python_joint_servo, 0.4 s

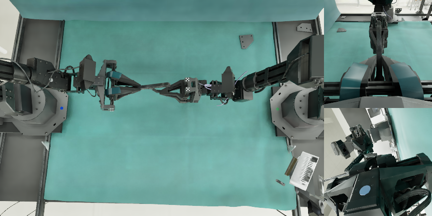R joints -9 26 45 -10 -73 95, 41 18 106, -1 100 -2, -1 -2 -100, 0. L joints 13 -10 69 17 -50 -9, 41 106 152, 1 -98 -19, -100 -1 1, 7. Camera -159 24 784, 21 0 -98, 1 -100 0
right.servo_j([-0.156, 0.450, 0.786, -0.178, -1.280, 1.659])
right.gripper.move(0.000)
left.servo_j([0.230, -0.170, 1.199, 0.291, -0.873, -0.165])
left.gripper.move(0.007)

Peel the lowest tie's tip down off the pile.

right.servo_j([-0.156, 0.451, 0.786, -0.178, -1.285, 1.658])
right.gripper.move(0.018)
left.servo_j([0.230, -0.170, 1.199, 0.292, -0.873, -0.165])
left.gripper.move(0.000)
